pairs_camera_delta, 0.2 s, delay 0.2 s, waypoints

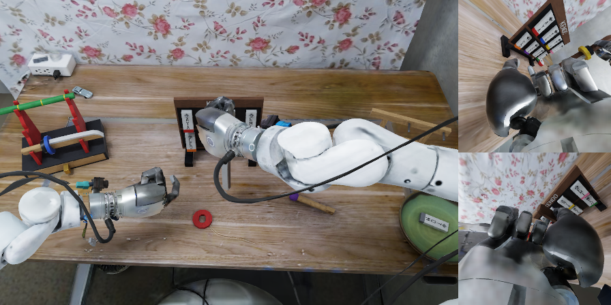R -5 -62 748, 11 -21 97, 99 13 -8, 15, tips 33 -146 242, 32 -170 241, 29 -143 144, 51 -138 138, 63 -148 117. L -160 61 871, 23 -59 77, 97 13 -18, 26, tips -44 151 229, -41 186 228, -14 157 133, 6 160 130, 24 168 117. Camera 877, 0 -57 -82

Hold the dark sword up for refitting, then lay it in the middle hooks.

R: position x=+1 y=-8 z=-7 rotation rx=+1.4 ry=+0.2 rz=-1.1 grip=-15 index index_x=+0 index_y=+0 index_z=+0 little little_x=+0 little_y=+0 little_z=+0 | L: position x=+63 y=-2 z=-22 rotation rx=+1.9 ry=+3.1 rz=+2.8 grip=+7 thumb thumb_x=-1 thumb_y=-1 thumb_z=+0 index index_x=-1 index_y=+2 index_z=+1
